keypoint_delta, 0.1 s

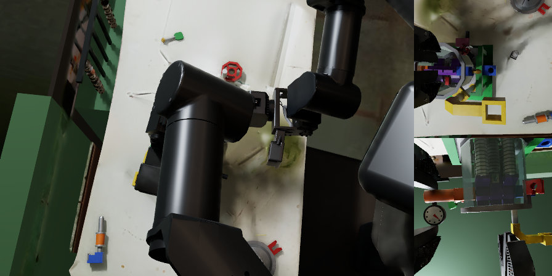R -28 917 358, -100 2 6, -1 -100 5, 53. L -53 858 250, 2 100 6, -97 0 25, 11. Camera 1105, 0 96 30, 100 0 0

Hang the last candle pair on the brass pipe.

R501500499500512500499492502 L500500500504500498496500501
